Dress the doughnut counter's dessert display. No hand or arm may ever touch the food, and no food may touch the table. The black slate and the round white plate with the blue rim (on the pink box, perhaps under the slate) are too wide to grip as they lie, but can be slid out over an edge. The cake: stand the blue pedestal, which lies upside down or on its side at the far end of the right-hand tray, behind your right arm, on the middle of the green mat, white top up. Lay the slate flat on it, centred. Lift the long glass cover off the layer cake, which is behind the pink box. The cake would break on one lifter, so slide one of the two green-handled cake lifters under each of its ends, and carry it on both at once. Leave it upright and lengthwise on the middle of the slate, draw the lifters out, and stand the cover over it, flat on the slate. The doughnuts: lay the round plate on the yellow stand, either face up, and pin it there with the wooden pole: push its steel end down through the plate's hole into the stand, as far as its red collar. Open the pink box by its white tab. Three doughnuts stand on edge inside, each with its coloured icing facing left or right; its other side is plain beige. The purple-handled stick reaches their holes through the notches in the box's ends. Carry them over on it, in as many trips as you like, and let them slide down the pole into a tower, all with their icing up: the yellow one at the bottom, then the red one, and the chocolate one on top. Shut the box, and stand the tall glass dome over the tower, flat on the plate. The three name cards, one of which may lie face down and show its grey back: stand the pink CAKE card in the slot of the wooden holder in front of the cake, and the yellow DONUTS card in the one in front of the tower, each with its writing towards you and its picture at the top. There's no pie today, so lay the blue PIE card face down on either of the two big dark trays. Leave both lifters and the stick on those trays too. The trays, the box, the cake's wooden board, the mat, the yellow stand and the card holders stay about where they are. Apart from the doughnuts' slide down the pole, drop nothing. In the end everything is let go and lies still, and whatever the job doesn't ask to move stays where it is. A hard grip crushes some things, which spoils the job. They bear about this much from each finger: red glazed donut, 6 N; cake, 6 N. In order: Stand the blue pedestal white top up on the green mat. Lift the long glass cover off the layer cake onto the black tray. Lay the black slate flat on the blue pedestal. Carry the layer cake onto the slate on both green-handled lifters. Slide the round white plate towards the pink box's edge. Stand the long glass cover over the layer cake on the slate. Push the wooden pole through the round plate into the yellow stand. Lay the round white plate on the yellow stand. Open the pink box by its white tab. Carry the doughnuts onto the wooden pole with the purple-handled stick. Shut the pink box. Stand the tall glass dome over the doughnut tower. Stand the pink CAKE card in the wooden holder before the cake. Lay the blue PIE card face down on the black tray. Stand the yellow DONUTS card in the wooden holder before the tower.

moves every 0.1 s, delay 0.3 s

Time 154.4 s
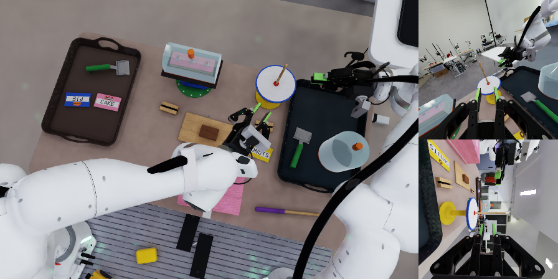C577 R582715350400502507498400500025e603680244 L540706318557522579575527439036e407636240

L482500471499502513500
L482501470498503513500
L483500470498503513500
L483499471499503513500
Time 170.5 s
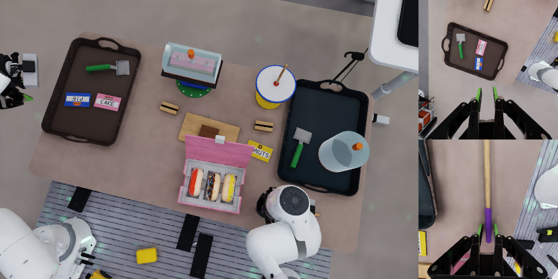C577 R551762245500600493492493401027e574630155 L375686323499600508517508402033e341631203

R500500500500500500484
R500500500500500500484
hold
R500497500
R500495500
R500484499
R500474499
R500466498
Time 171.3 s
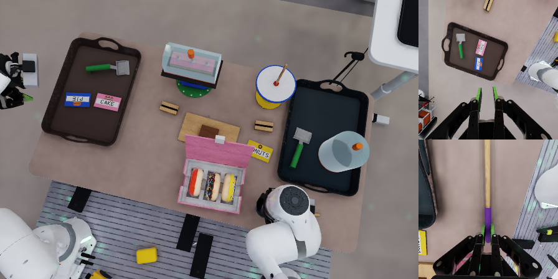C577 R551762245500600493492493401016e574630155 L375686323499600508517508402033e341631203

R501466498
R501474498
R501481499
R501492499
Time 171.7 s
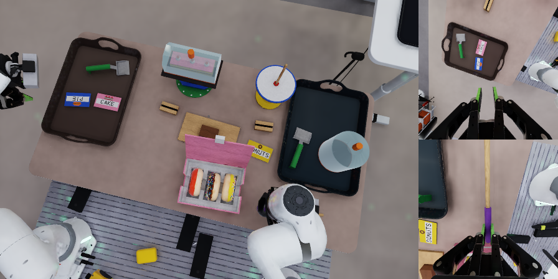C577 R551752246500600493492493401016e576632147 L375686323499600508517508402033e341631203

R501497499
hold
hold
hold
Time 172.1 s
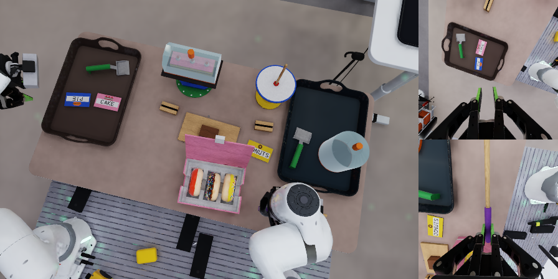C577 R551744245500600493492493401016e577634142 L375686323499600508517508402033e341631203

hold
R502499499500498500490
R502499500500496500490
R502498500501491500490
R502497500501487501490
R503496500501484501490
R504497500501482501490
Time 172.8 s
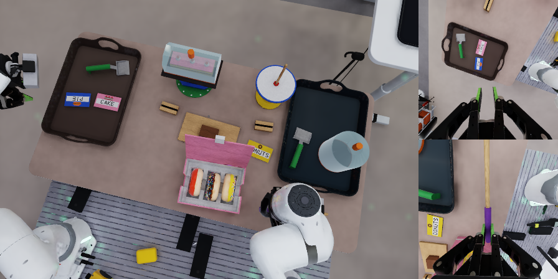C577 R551744245500600493497493400016e578635142 L375686323499600508517508402033e341631203

R503496500502482500490
R503496499502482501490
R504496499502482501490
R504496500501482501490
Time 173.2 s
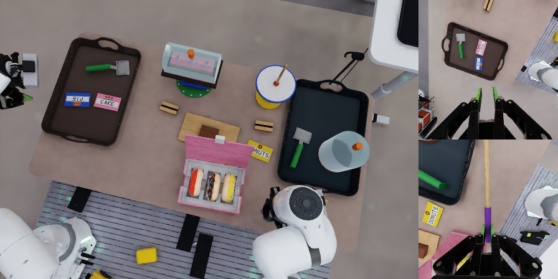C577 R552743245501600495518495402016e580635140 L375686323499600508517508402033e341631203

R504496500501481500490
R503496500501481500490
R504496500502482501490
R505496500502482501490
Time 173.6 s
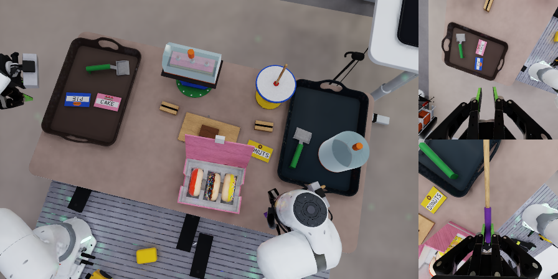C577 R554741245501600498544498410016e584638137 L375686323499600508517508402033e341631203

R508497499501482501490
R509498499501482501490
R511498500501481502490
R512499500501481502490
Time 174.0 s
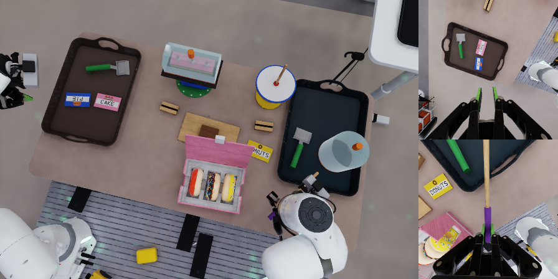C577 R556739246500600500567500426016e589640135 L375686323499600508517508402033e341631203

R513499500500482502490
R513499501501482501490
R513498501501481501490
R512498500501481502490
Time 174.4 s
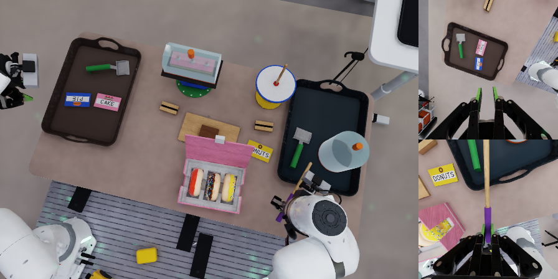C577 R561739245498600501587503450016e594643132 L375686323499600508517508402033e341631203

R512499500500482502490
R513499501500482502490
R512499501500482501490
R512499501501482502490e517508501
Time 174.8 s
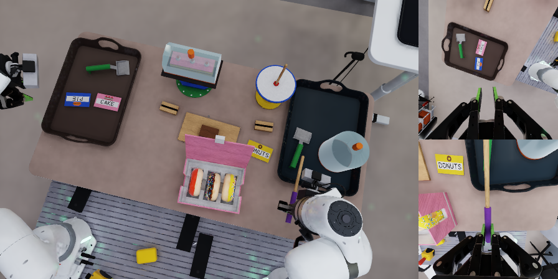C577 R566738246495600501597505476016e598646130 L375686323499600508517508402033e341631203

R511500502500481502490e518507503
R510501502500481502490
R510502504499482501490
R511502504499482501490
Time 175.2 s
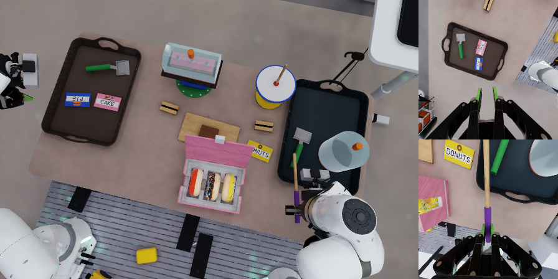C577 R571738246493600500600507503016e603648130 L375686323499600508517508402033e341631203

R512502504499482502490
R511501504500482502490
R510503503500481501490
R510502503499481501490
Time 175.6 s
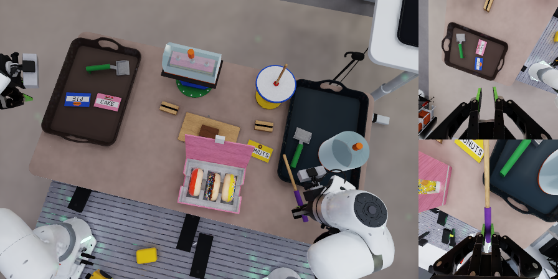C577 R575739247490599497595510530016e608650133 L375686323499600508517508402033e341631203

R508503504499482501490
R507504505499482502490
R503506505499482501490
R502506506498482501490
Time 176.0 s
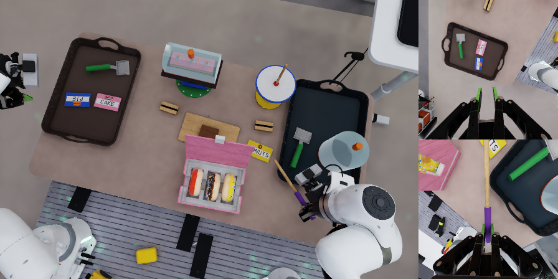C577 R579740248490599494582512556016e613651136 L375686323499600508517508402033e341631203

R501506507498482501490e513498521
R501507506498482501490e513499520
R500507506499481501490
R499507505499481501490
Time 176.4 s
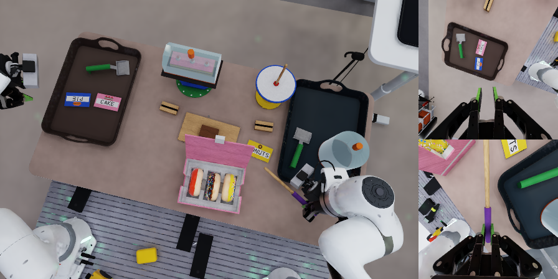C577 R580742249490599490566514573016e616650141 L375686323499600508517508402033e341631203

R497508506499483500490
R495508505499485500490
R496506505499489500490
R497505504499492500490
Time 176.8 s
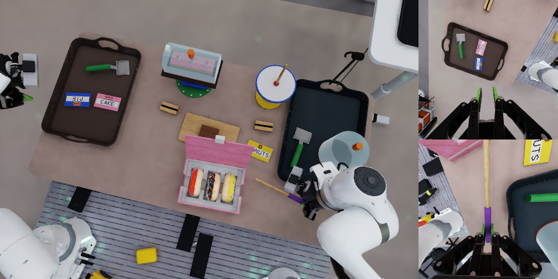C577 R579746251492598485540517590016e621650150 L375686323499600508517508402033e341631203

R498504504500493500490
R496505503500493500490
R497504503500494500490
R497504503499494500490
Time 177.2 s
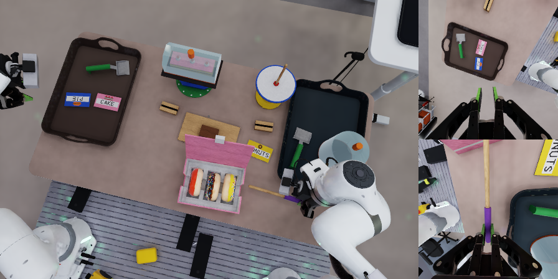C577 R577748252495598482526519595016e622648155 L375686323499600508517508402033e341631203

R497503503500494500490
R499502503
R500501502
hold
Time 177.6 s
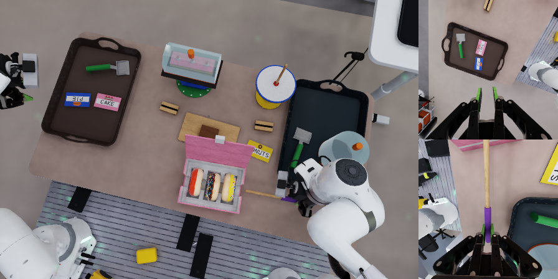C577 R576750253496598481518519596016e622648158 L375686323499600508517508402033e341631203

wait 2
R499500501
R497500501
R491500501
R486499502
